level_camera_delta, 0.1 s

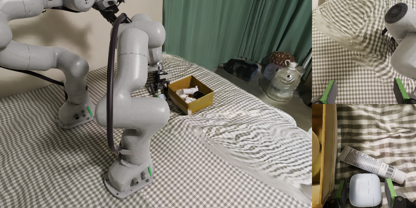R 36 792 1064, 18 85 -50, -88 -8 -46, 62. L -209 395 1184, 36 86 36, 65 4 -76, 87. Camera 808, 0 63 78, 100 1 0

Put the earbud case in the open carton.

R500500500500500500460 L500500500500500500501
